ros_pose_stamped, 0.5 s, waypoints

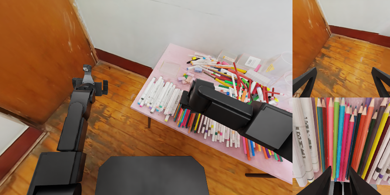R 467 -165 45, -2 1 -100, -36 -93 0, 31. L 604 280 85, 85 10 -52, 2 -99 -16, 99. Base. Camera 218 27 594, 50 0 -87, 0 -100 0
right_pose: {position: {x: 0.4672, y: -0.1646, z: 0.0455}, orientation: {x: -0.983, y: 0.185, z: 0.013, w: 0.005}}
right_gripper: {position: 0.0311}
left_pose: {position: {x: 0.6036, y: 0.2800, z: 0.0847}, orientation: {x: -0.871, y: 0.032, z: -0.484, w: 0.075}}
left_gripper: {position: 0.0989}
base: {forward: 0.0000, left: 0.0000, turn_left: 0.000}

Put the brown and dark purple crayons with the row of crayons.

right_pose: {position: {x: 0.5067, y: -0.1987, z: 0.0722}, orientation: {x: -1.000, y: 0.002, z: 0.000, w: 0.013}}
right_gripper: {position: 0.0328}
base: {forward: -0.0004, left: 0.0001, turn_left: 0.000}
